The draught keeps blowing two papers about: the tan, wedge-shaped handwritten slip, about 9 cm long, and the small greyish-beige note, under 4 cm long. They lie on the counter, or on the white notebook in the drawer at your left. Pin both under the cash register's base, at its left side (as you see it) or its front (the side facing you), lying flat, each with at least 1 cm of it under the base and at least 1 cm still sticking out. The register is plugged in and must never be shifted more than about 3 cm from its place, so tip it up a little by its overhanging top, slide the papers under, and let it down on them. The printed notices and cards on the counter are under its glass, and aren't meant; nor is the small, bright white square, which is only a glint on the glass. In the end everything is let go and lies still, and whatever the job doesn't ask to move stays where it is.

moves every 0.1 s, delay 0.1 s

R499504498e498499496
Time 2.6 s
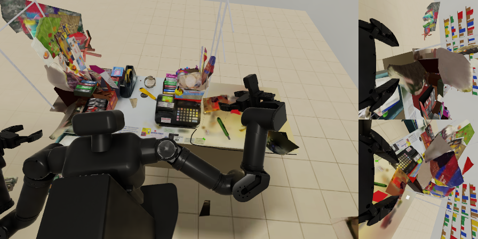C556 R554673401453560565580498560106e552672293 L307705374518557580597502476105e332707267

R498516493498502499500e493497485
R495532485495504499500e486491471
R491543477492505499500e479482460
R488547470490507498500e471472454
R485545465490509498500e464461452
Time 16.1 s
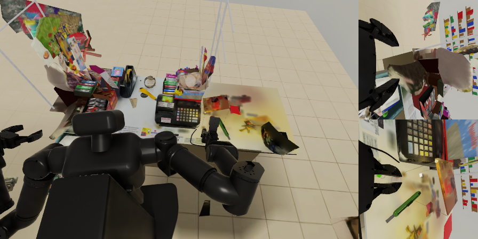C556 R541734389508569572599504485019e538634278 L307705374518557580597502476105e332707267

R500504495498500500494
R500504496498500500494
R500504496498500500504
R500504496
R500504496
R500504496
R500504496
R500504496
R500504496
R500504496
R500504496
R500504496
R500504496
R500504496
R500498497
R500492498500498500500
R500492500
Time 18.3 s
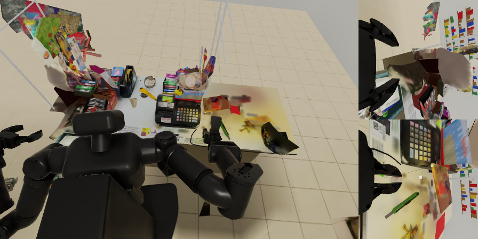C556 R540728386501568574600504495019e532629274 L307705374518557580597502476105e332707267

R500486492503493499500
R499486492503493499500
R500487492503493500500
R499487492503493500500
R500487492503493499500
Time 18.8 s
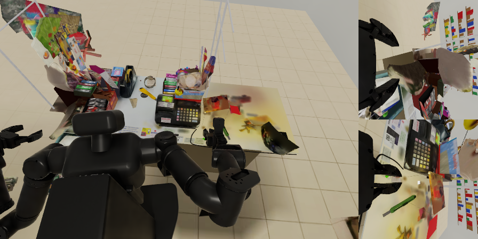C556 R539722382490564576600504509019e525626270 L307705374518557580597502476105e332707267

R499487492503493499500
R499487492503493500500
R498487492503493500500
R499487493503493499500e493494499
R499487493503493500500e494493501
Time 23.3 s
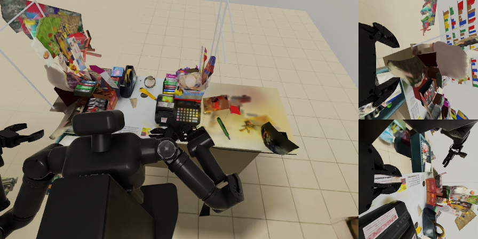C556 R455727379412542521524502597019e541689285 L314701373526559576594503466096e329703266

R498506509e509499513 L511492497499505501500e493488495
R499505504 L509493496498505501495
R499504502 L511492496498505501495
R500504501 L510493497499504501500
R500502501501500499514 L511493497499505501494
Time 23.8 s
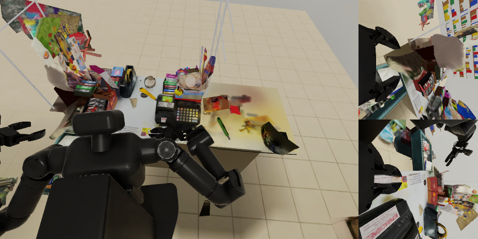C556 R455730381412542521524502597019e544690288 L320697371532561572590503458090e325699265

R500501501501500499513 L512492496499506501495
R500500501500500500510 L511492497499505502500
R501497500 L510493497499505501494e494488497
R502494499 L512492496499506501495e494487496
R503494500 L508493497499504501500
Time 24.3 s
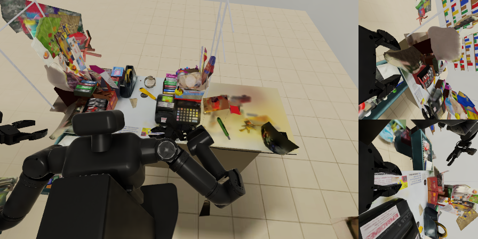C556 R455729381412543521524502597030e543690288 L326693370538563568586503449083e322695266

R506494499501501500500 L510492497499505501493
R509495498501502501500 L512492496499506501494
R511495498501503501500 L512492496499506501495
R510496499501503501500e497492490 L510493497499505501500
R511497499501504501470e495491488 L510493497499505501489e494487498
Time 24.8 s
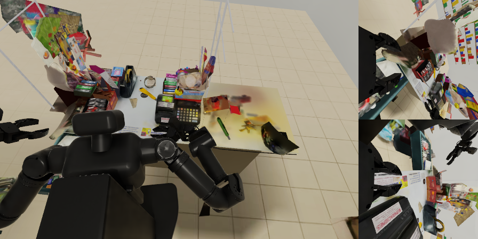C556 R459727381412541525527501596030e540688283 L331689368543564563581503441076e319691267

R514499498501505502470 L512493496499505501489e494485498
R516499498501505502479 L510492496499505502492
R517500499500506502500 L510492497499505502500
R516499499501506502500 L512492496498506501500
R516498498501505502500 L513492496498506501500
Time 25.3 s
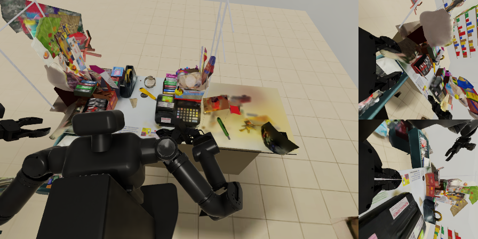C556 R466726380413537533536501593000e536686275 L337686367548566557575503433066e316686267

R514499498501504501500 L510493497499504501500
R514499499501505501500 L509493497500504501489e496488499
R514499498501505502500 L511492497499506501489e495486499
R516498498501505502500 L510492497499506501491
R516498498501506502500 L511491496499505501500
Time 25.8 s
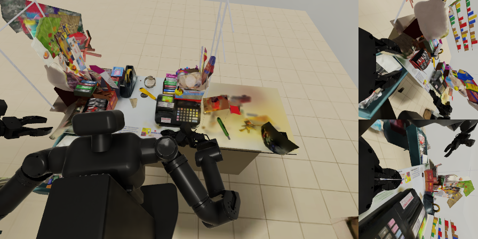C556 R474725379415533542544501590000e529685269 L343682365553568551567503426056e312681270

R515499498501506502500 L511491496499505501500
R514499498501505502500 L511492497499505501500
R513499499501504502500 L510493497499505501500e495487502
R509499499 L505495498e499489497
R508499499500503501500 L503496499500502501490
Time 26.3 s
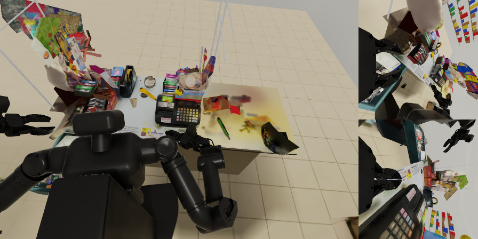C556 R479724379417529547550501587000e525684265 L347679364555570546562502421055e309677272

R509499499500503501500 L506495499500503500490
R510500499501503501500e499493497 L507494498499503500492
R509499499501503501500e501492498 L506495498499503500500
R507500498 L505495499e499491499
R506500499500502501500 L505496499500502500500e499491498
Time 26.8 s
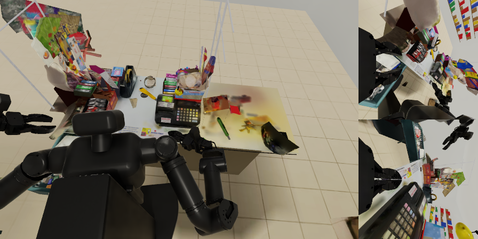C556 R483724378419527551554502584000e524682264 L351677363557570542558502419046e307674274

R507499499 L503496499500502501500
R506499499501502500500 L504496499
R506499499501502500500 L504497498500502500500
R505500499e504491499 L503497499500502500500
R504500499500502501500e506490500 L503497499
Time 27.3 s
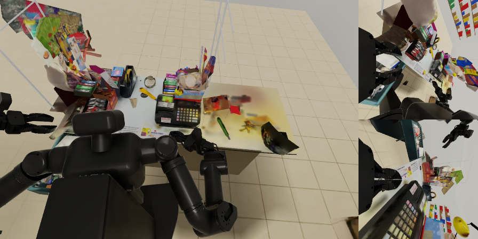C556 R486723378420526554557501582000e523681263 L352675362558571540555502417046e307672274

R503501499 L503497500500502500500e500492498
R503500499 L502497500e500491497
R504499500500501500500 L501498499499501500500
R504499499 L502498499
R504500499501502500500 L503498499
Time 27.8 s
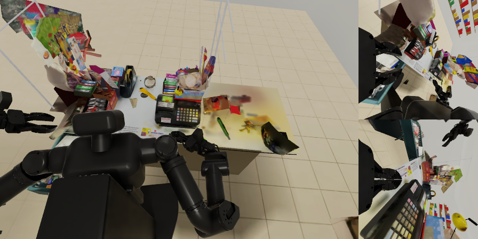C556 R487723378421525556558502581000e524679263 L354674362559571538553501415046e306670274

R504500500 L502498500500501501500
R504500500e505492501 L502497500
R504499500500501501500e507491502 L503497499500502500500
R503501498 L503498499e500494498
R502501499 L502498499e501494497
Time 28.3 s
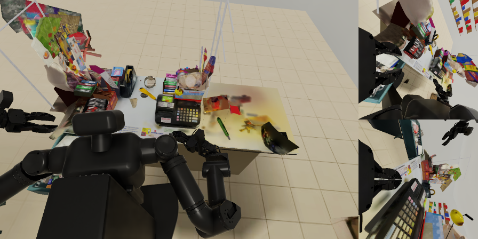C556 R489723378422524558560502580000e525677263 L356673362560572537551501414046e306668275

hold
hold
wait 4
L501500502500501500500e498498504
L506500507501504501500e494496510
L513500513502508501500e490493520
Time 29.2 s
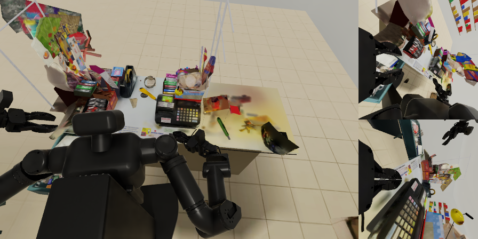C556 R489723378422524558560502580000e525677262 L356673363560572536550502413046e304666277

L521499519502512500500e487490529
L529500523502515499500e485487538
L538501525502517499500e485485545
L546503525503519499500e487483552
L554505524502520498500e491481558
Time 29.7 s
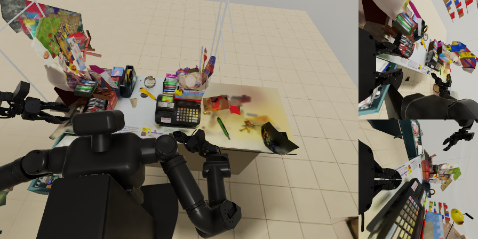C556 R489723378422524558560502580000e525677262 L372672375568569524525508404046e298660296

L561509522501520497500e496478563
L566513518500520497500e502476566
L569517512499519498500e509474567
L571523507497517498500e517474568
L570529501496516498500e524474566
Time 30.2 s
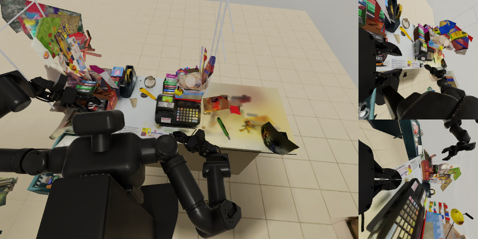C556 R489723378422524558560502580000e525677262 L406678386576565501493510401046e300648327

L566535497495514499500e530475562
L560540493495511501500e536476557
L554543490495509503500e540478552
L547545489496507503500e542480546
L539547489496505504500e542483538
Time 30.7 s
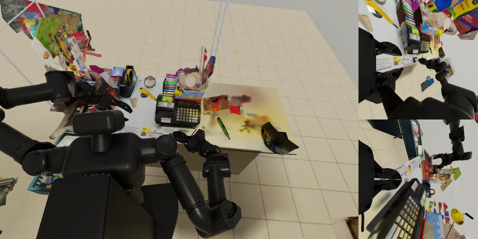C556 R489723378422524558560502580000e525677262 L437696385575564483475504403046e315637355

L529547489497503505500e541485532
L522543491498502505500e538488526
L515539492499502505500e534490520
L510533495499501504500e529493515
L506524496500501503500e522495510
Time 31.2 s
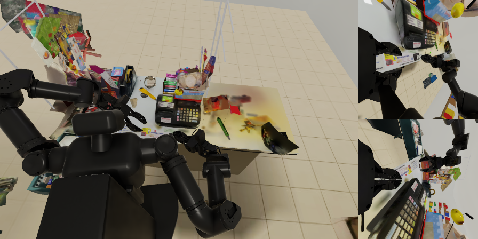C556 R489723378422524558560502580000e525677262 L449716381570568478471499404046e332632369

L502515498e513497506
L500507499e506499502
L499503500
hold
hold
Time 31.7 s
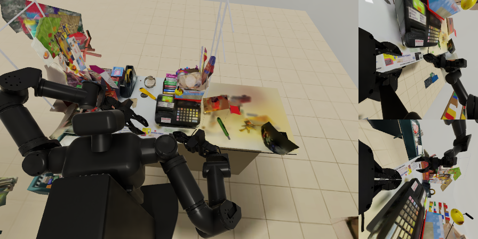C556 R489723378422524558560502580000e524677262 L449719380569569478470499404046e337631372

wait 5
R504504503500506500500 L503506500500499501487
R507508507500511500500 L506510500500498502487
R507510507500513501500 L507513500499498502490
R505509509500511501500e495497496 L508512500
R505508510500511500500e500495499 L508511500500499501500
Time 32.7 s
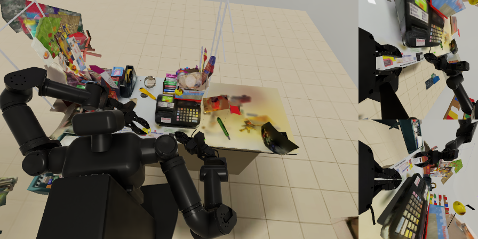C556 R493726381433524570573502569000e520678260 L452724381568570479473498404034e340631374

R504509509499510500500 L507511500500498501500
R502506506499507501500 L505508500
R500503509500504500500 L505509500
R500503513500504500500e512500506 L506512501500499501500
R499501510e514496506 L504509500
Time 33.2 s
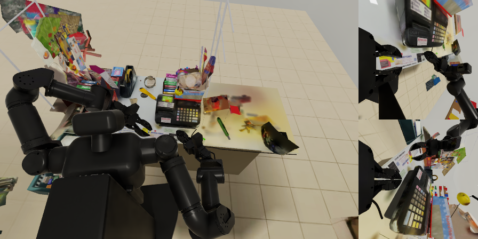C556 R495730387443525578581503559000e520677260 L455729381568571481475499403033e343634376

R496501508 L501506499
R498501512 L500505501
R498499510 L500504500
R498496510 L500504500
R498496512 L500505500
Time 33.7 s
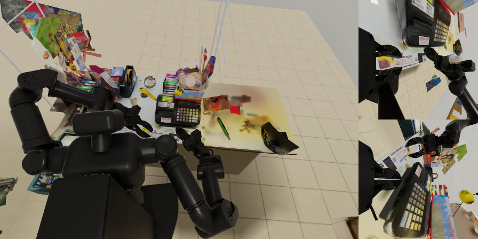C556 R494730390442525578581504559000e525678263 L455731381567572481475498403033e345636378

R499492510 L500506500
R499489505 L500506500e497510502
R500489503 L499506500e496509502
R500489502 L497505500
R500486503 L496505500500499502480
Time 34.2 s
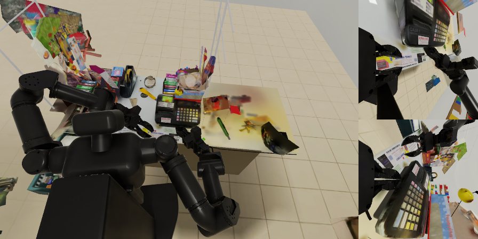C556 R494728392442526577581504559000e527678264 L456732381568571481474499403033e344638378

R500484504 L496505500500499502480
R499487504 L496506501500499502484
R499491503 L496505502500499502493
R499493503 L496505501500499501494
R499493503 L496505501500499501494
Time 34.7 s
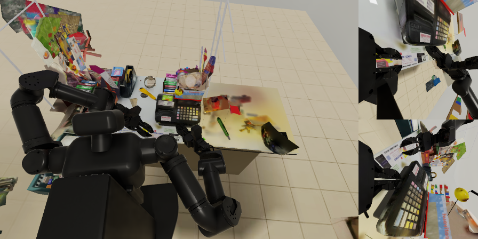C556 R494725393442526577581504559000e527676264 L456732381568571482475499403020e344637378

R498493503 L497499501500500501504
R498493503 L498493501
R499493503 L499493500
R499493503 L501491504
R498493502 L501491508499499500500
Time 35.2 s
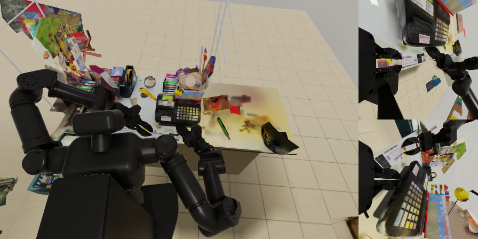C556 R494725393442526577581504559000e527676264 L456730381567572481475499403020e344636378

R498493502 L502491511
R499493503 L502495512500498500500
R499493503 L501498514
R499493503 L501499516500498500500e498507502
R498493503 L502499513e498508502
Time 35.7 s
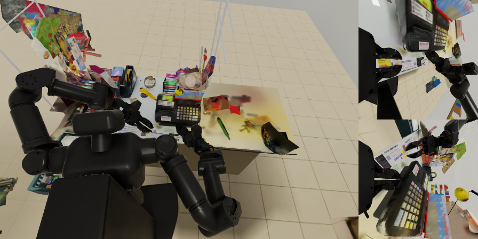C556 R494725393442526577581504559000e527676264 L456728388568572483477499403020e344635378

R498493503 L502499512
R499494502 L501499514500499500500
R499494502 L501500515
R499494502 L501500512500499500500
R499494502 L502500511
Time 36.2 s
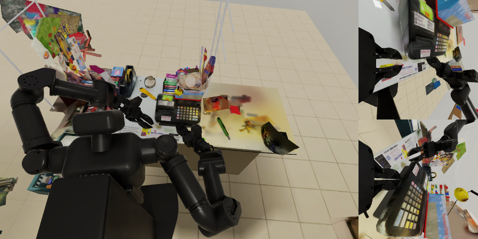C556 R494725393442526577581504559000e527676264 L456728394568572485479499402020e345637378

R498494502 L502499510500499500500
R498496502 L501499510
R499497501 L501499508
R499498501 L501500507500499500500e498507502
R499498501 L501500506e498508502
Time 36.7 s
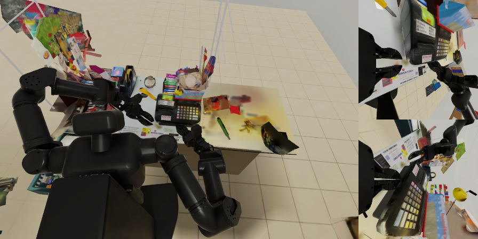C556 R494724393443526578581504559000e527676264 L456728399568572486480499402020e346638379

R499498501 L501499505
R499498501 L501498506
R499498501 L501499506499499499500
R499499501 L501499505
L501500504
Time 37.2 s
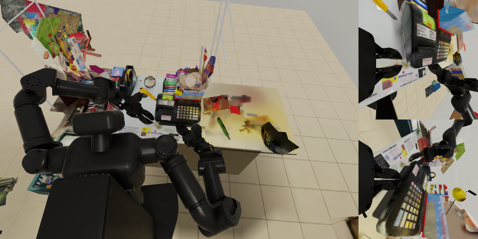C556 R494724393443525578581503559000e527676264 L457728401568572486482499402020e345640379

L501499504
L501499503
L501499503
L501500503500499500500
L501500503
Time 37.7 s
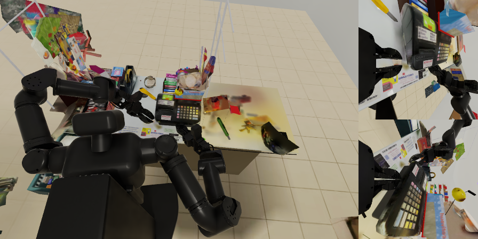C556 R494724393442525578581503559000e527676264 L457728403568572487482499402020e346641380

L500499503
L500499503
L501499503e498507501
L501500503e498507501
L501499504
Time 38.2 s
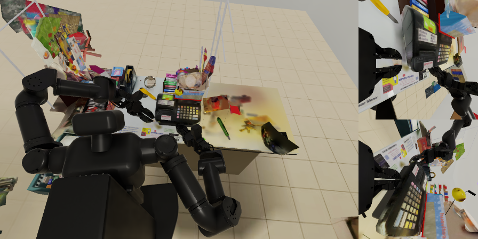C556 R494724393442525578581503559000e527676264 L457728404568572487482499402020e346642380

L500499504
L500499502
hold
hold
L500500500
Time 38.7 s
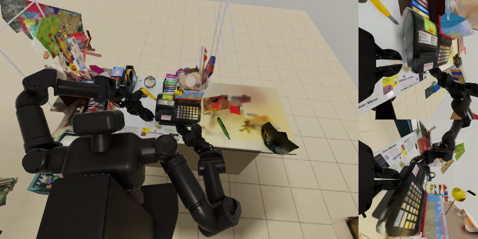C556 R494724393442525578581503559000e527676264 L457728405568572487483499402014e345642380

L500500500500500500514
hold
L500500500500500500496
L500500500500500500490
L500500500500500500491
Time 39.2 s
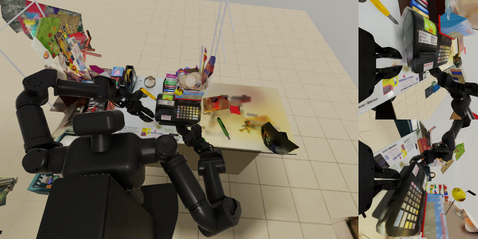C556 R494724393442525578581503559000e527676264 L457728405568572487483499402017e345642380

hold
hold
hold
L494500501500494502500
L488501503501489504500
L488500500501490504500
